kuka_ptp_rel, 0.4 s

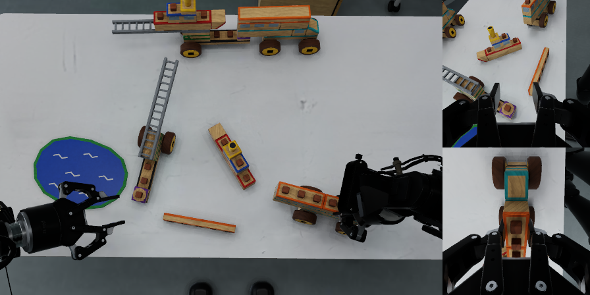R joints 98 -55 -34 111 -111 32 19, 281 -220 117, 8 24 -97, -96 28 -1, 32. L joints -80 80 32 -107 -53 -24 29, 268 218 175, 28 -77 -58, -96 -21 -18, 45. Camera 166 21 1005, 26 0 -97, -1 -100 0

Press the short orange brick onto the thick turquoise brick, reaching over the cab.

R: PTP_REL {A1 0.05, A2 0.16, A3 0.08, A4 -0.17, A5 0.06, A6 -0.11, A7 0.16}
R: GRIP(46.6)
L: PTP_REL {A1 -0.76, A2 -2.45, A3 -0.40, A4 -0.09, A5 0.91, A6 3.39, A7 -0.23}
L: GRIP(41.7)
